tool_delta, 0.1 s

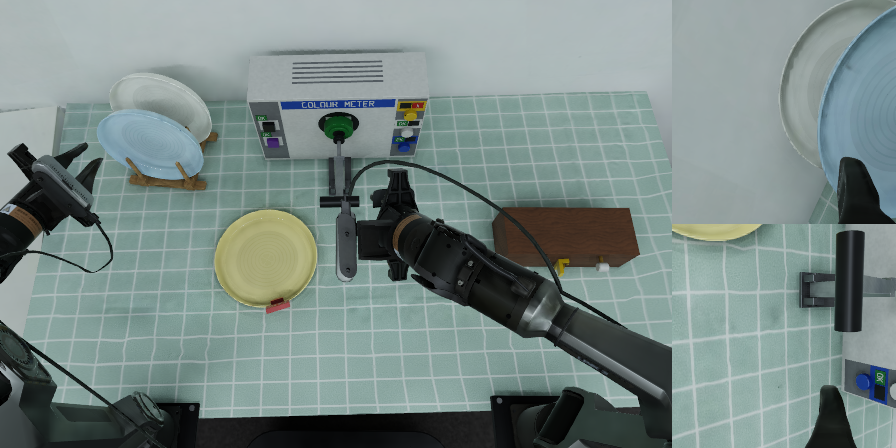R 46 640 280, -25 77 59, 0 -61 79, 39. L -395 650 382, 31 31 90, 43 79 -43, 23. Camera 858, -2 92 38, 100 2 0

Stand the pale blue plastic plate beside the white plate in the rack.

R500500500500500500501 L503499498500501500501
